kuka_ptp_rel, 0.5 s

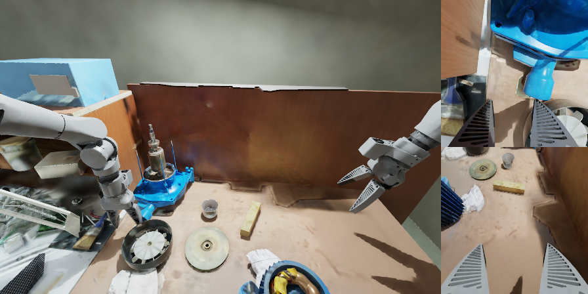R joints 85 -77 -152 -80 39 -4 71, 492 -421 203, 11 40 -91, 96 -27 0, 119. L joints -59 45 148 -72 -142 54 17, 504 378 39, -1 0 -100, 4 -100 0, 79. Base. Camera 45 22 651, 87 -1 -50, -1 -100 0

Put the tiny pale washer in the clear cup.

R: GRIP(120.0)
L: PTP_REL {A1 1.63, A2 -0.50, A3 -0.19, A4 0.61, A5 0.35, A6 -1.08, A7 -0.58}
L: GRIP(80.1)
